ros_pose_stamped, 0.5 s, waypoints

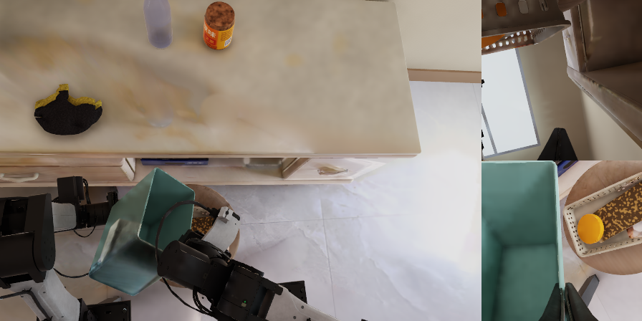R 166 -31 459, 47 25 -85, -47 -74 -48, 3. L 264 77 251, 10 -97 -21, 98 7 16, 0. Camera 129 -26 1211, 25 -16 -96, -9 -99 14
right_pose: {position: {x: 0.1660, y: -0.0307, z: 0.4588}, orientation: {x: -0.913, y: 0.298, z: -0.193, w: 0.200}}
right_gripper: {position: 0.0035}
left_pose: {position: {x: 0.2642, y: 0.0772, z: 0.2505}, orientation: {x: 0.566, y: 0.534, z: -0.379, w: 0.500}}
left_gripper: {position: 0.0000}

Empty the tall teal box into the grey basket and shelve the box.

right_pose: {position: {x: 0.1624, y: -0.0319, z: 0.4586}, orientation: {x: -0.912, y: 0.301, z: -0.188, w: 0.204}}
right_gripper: {position: 0.0000}
left_pose: {position: {x: 0.2635, y: 0.0779, z: 0.2500}, orientation: {x: 0.572, y: 0.534, z: -0.373, w: 0.498}}
